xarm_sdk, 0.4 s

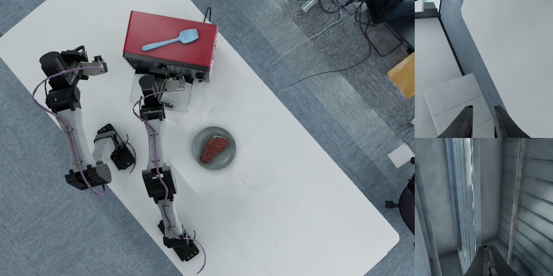R 356 364 144, 64 63 -45, -32 -31 -90, 0. L 149 510 308, 50 64 -58, -38 -44 -81, 15. Camera 286 -36 1358, 3 6 -100, 81 -58 0
right.set_servo_cartesian([355.7, 363.8, 143.6, -116.5, -0.1, -45.5])
right.set_gripper_position(0)
left.set_servo_cartesian([149.1, 510.4, 307.9, -125.7, 1.2, -39.1])
left.set_gripper_position(142)

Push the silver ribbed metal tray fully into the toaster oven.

right.set_servo_cartesian([356.6, 364.6, 118.8, -118.8, -0.5, -45.0])
left.set_gripper_position(143)
